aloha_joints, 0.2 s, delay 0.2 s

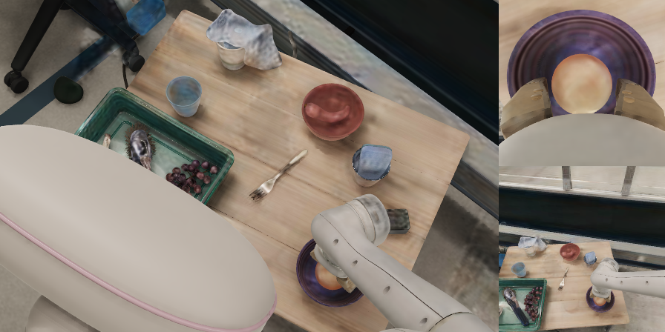R joints -22 41 55 105 -40 58 -108, 426 -148 47, 1 0 -100, 33 94 0, 83. Camera 39 -147 1310, 38 19 -91, 45 -89 0
[-0.391, 0.717, 0.966, 1.835, -0.705, 1.016, -1.884, 0.63]

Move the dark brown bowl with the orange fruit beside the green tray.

[-0.397, 0.684, 0.974, 1.831, -0.668, 1.035, -1.907, 0.63]
